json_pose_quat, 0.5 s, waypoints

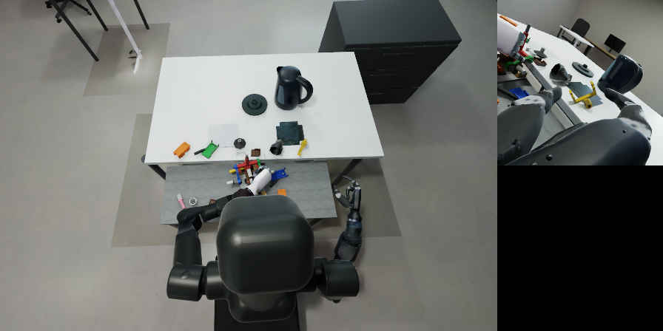R 355 -360 156, 75 66 -2, 57 -64 51, 47, tips -1 94 169, -4 161 182, -10 98 117, -31 99 119, -48 100 120. L 487 -32 25, 90 19 -38, 21 -98 3, 19, tips -7 115 156, -7 160 167, 8 110 110, 33 113 109, 41 114 111. Camera 40 24 1092, 40 1 -92, -2 -100 -2
{"right": {"position": [0.355, -0.360, 0.156], "rotation": [0.063, -0.579, -0.420, -0.696], "gripper": 0.047, "thumb": [-0.001, 0.094, 0.169], "index": [-0.004, 0.161, 0.182], "middle": [-0.010, 0.098, 0.117], "ring": [-0.031, 0.099, 0.119], "little": [-0.048, 0.100, 0.120]}, "left": {"position": [0.487, -0.032, 0.025], "rotation": [0.048, -0.826, -0.097, -0.553], "gripper": 0.019, "thumb": [-0.007, 0.115, 0.156], "index": [-0.007, 0.160, 0.167], "middle": [0.008, 0.110, 0.110], "ring": [0.033, 0.113, 0.109], "little": [0.041, 0.114, 0.111]}}

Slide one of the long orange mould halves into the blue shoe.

{"right": {"gripper": 0.050, "index": [-0.004, 0.160, 0.182]}, "left": {"position": [0.475, -0.013, 0.036], "rotation": [0.051, -0.826, -0.098, -0.553], "gripper": 0.025, "thumb": [-0.007, 0.115, 0.157], "index": [-0.007, 0.159, 0.166]}}
